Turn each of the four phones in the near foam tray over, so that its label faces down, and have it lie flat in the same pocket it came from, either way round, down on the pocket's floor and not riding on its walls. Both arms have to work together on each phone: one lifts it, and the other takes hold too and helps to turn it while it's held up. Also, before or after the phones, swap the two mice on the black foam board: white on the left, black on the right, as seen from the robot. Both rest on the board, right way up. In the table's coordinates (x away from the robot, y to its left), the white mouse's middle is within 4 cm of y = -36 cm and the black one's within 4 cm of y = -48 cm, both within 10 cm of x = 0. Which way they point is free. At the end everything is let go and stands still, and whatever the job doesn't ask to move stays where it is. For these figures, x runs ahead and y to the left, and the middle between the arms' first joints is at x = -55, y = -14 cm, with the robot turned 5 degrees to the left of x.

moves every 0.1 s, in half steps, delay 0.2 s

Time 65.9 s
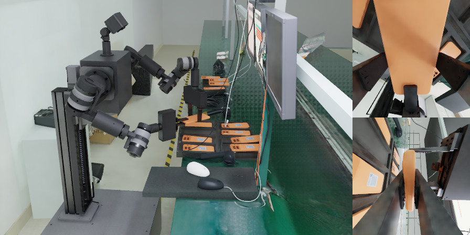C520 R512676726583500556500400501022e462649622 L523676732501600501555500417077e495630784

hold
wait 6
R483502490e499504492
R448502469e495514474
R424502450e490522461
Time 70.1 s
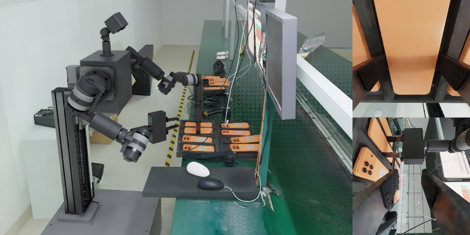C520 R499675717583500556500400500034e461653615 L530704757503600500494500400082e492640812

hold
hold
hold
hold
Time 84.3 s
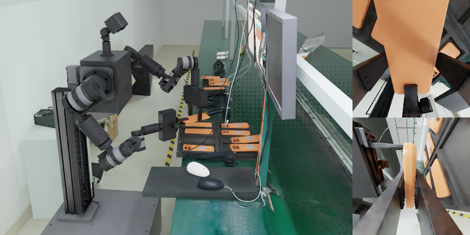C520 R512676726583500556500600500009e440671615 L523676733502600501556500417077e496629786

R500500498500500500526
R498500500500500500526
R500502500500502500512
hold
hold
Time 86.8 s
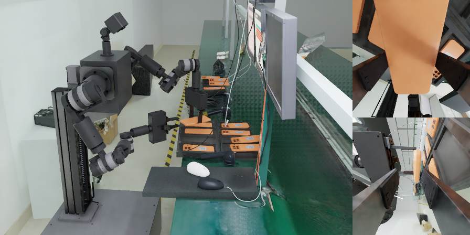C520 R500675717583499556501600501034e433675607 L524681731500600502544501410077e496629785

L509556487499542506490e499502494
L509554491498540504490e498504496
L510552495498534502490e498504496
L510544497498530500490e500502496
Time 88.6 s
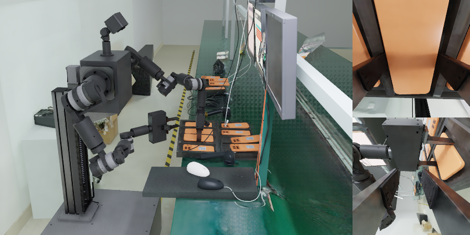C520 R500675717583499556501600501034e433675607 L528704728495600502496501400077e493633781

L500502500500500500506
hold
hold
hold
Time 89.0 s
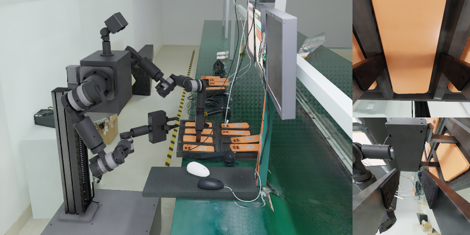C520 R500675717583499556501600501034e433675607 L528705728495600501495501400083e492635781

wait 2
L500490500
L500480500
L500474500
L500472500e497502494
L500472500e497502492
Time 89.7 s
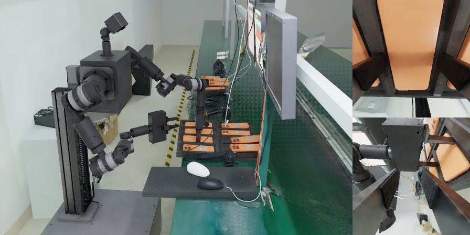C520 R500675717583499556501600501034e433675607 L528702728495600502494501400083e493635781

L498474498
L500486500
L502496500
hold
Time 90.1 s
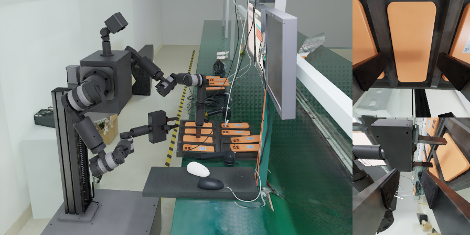C520 R500675717583499556501600501034e433675607 L528697728495600502495501400083e493634780

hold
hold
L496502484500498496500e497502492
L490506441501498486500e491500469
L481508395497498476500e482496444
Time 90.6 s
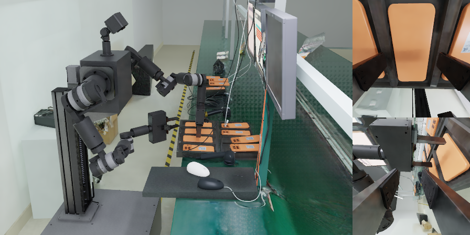C520 R500675717583499556501600501034e433675607 L528697727497600502496502400083e492633777

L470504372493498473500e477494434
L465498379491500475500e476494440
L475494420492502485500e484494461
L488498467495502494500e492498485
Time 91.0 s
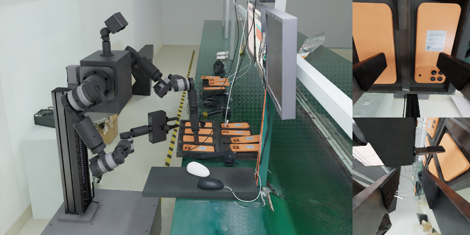C520 R500675717583499556501600501034e433675607 L522697703515599498497498400083e489633769

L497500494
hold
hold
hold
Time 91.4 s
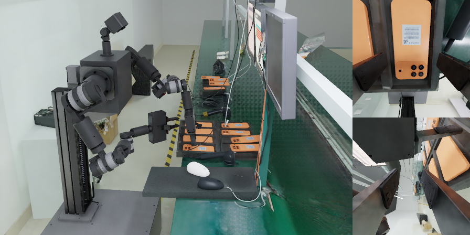C520 R500675717583499556501600501034e433675607 L521697698518598495496496400083e487633765

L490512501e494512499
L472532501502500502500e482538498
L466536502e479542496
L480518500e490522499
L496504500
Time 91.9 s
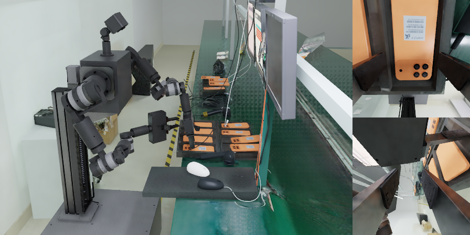C520 R500675717583499556501600501034e433675607 L517702699517599497497497400083e486637765

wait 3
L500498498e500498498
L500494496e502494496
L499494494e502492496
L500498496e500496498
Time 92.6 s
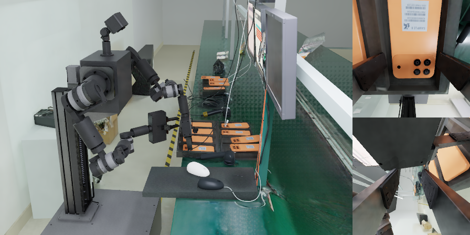C520 R500675717583499556501600501034e433675607 L516703699517599497497497400083e485639765

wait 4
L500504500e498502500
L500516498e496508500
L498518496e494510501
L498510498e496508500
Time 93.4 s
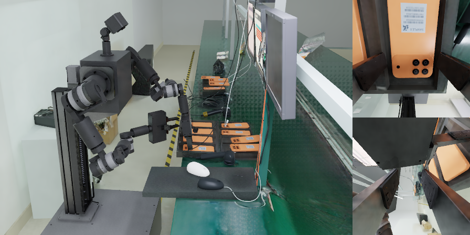C520 R500675717583499556501600501034e433675607 L516703698517598497497497400083e485638764

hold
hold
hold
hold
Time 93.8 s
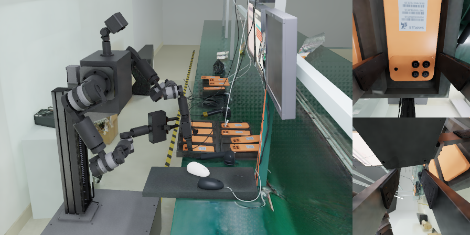C520 R500675717583499556501600501034e433675607 L516704698517598497497497400083e484639764

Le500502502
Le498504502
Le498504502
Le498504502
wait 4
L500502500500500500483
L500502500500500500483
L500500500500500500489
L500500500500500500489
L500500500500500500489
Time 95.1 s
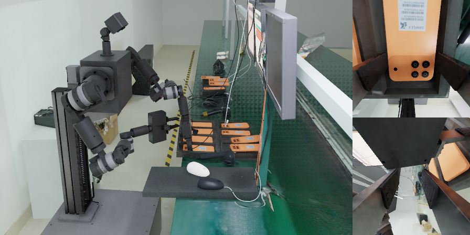C520 R500675717583499556501600501034e433675607 L516705698517598497497497400077e484639764

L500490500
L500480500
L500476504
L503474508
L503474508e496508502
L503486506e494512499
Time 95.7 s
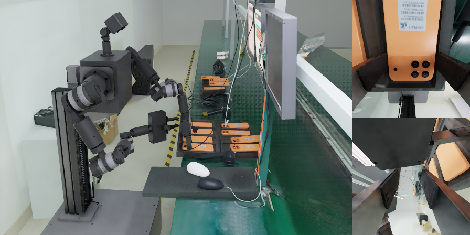C520 R500675717583499556501600501034e433675607 L515700698516599496496497400077e485638764

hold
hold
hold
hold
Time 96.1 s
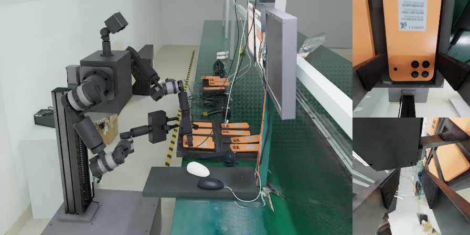C520 R500675717583499556501600501034e433675607 L516699700517599497498497400077e485638765

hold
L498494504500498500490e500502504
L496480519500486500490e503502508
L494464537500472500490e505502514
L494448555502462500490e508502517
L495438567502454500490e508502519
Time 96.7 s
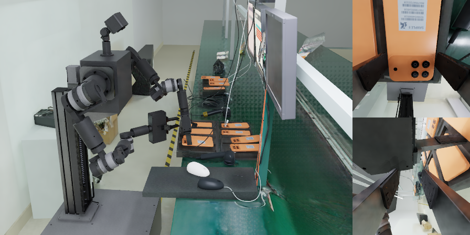C520 R500675717583499556501600501034e433675607 L514694703517599498507497400077e485639766

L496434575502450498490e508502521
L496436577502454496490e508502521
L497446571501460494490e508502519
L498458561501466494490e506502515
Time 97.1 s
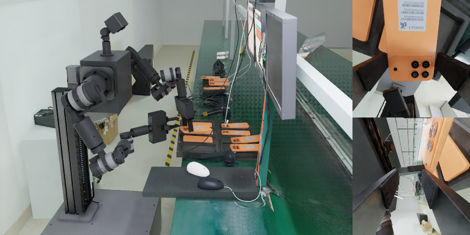C520 R500675717583499556501600501034e433675607 L513681718518598505542497409077e487639770

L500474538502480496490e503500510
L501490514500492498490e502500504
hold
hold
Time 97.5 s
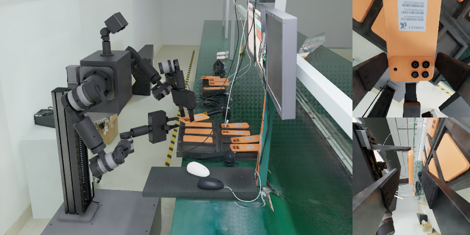C520 R500675717583499556501600501034e434674607 L513675726520598509556496417077e488639772

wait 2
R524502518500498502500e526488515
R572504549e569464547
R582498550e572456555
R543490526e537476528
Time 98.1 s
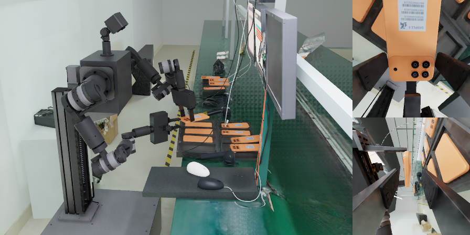C520 R507677721583500556499600500034e437672609 L513675726520598509556496417077e488639772

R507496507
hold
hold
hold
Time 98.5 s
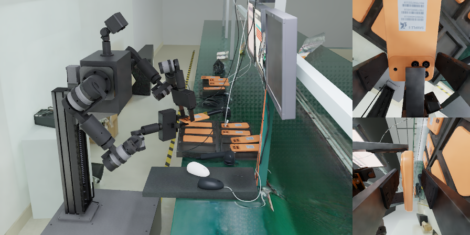C520 R512675725583500556500600500034e444668614 L513675726520598509556496417077e488639772

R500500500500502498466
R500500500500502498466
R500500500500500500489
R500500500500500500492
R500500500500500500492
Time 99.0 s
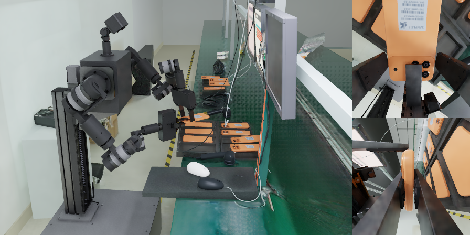C520 R512675725583499556501600500009e444668615 L513675727520598509556496417077e488639772

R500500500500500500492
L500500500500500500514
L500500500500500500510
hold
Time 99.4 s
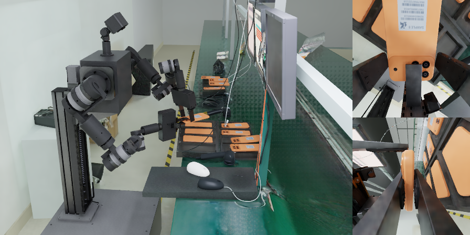C520 R512675725583499556501600500009e444668615 L513675727520598509556496417082e488639772

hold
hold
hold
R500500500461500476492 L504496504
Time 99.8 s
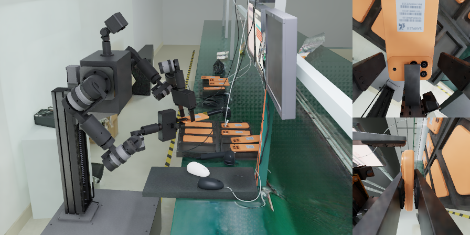C520 R512676725583500556500600500009e445668615 L513675727520598509556496417086e488639772

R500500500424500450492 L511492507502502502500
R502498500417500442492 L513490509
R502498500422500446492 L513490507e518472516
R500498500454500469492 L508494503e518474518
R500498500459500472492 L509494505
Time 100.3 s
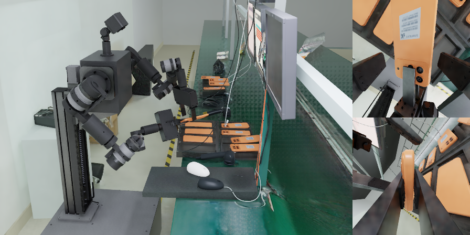C520 R511676725583500556537575445009e449665615 L515673728519598509556497417086e489637773

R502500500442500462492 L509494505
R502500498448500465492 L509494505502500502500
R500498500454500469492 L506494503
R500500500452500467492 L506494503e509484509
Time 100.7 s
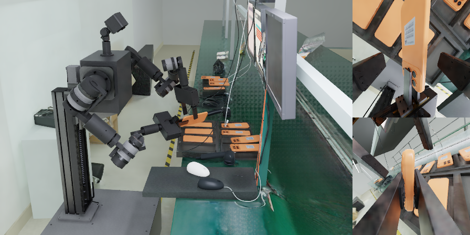C520 R512676725583501556551540424009e452662616 L517672729519598511557498418086e492633776

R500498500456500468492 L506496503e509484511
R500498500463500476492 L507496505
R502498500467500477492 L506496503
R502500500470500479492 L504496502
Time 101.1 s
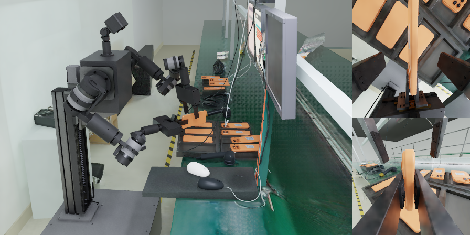C520 R512676725583501556556501417009e455659617 L519670730518598511556498417086e493631777

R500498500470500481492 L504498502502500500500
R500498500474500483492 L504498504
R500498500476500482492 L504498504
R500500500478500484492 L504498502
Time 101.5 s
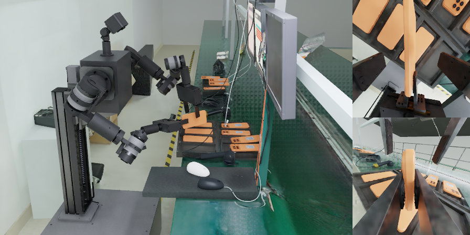C520 R512676725583501556554475420009e458656617 L520670730519598512556499417086e493630777

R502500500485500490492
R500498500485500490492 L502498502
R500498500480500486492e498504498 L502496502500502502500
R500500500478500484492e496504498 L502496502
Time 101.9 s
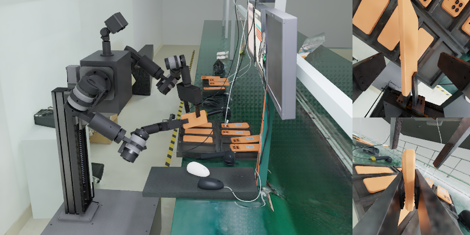C520 R512676725583500556551458425009e459655618 L520669731519598511556499417086e493629777

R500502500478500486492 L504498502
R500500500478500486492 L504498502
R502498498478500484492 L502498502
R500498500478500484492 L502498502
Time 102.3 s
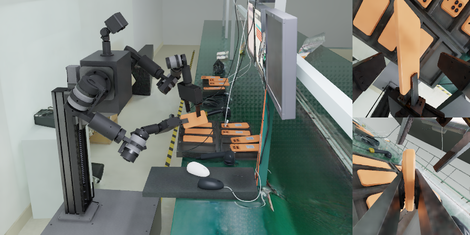C520 R512677725583501556546441434009e459655618 L521669731518598511556499417086e494629777

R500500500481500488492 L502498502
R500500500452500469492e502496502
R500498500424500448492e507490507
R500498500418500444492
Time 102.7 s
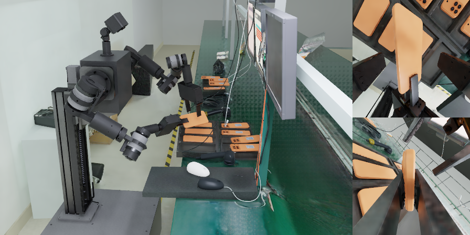C520 R512677725583501556533419452009e461652620 L521668731518598511556499417086e494628777

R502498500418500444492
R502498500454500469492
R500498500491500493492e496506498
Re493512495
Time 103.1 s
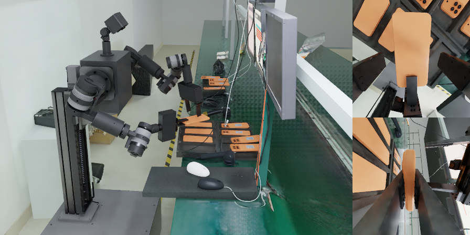C520 R512677725583501556500400501009e463649621 L521668731518598511556499417086e494628777

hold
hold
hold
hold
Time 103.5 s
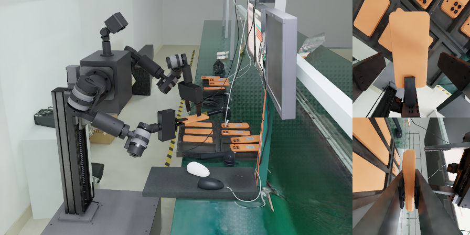C520 R511676725582500557500400500009e463649621 L521668731518598511556500417086e494629778

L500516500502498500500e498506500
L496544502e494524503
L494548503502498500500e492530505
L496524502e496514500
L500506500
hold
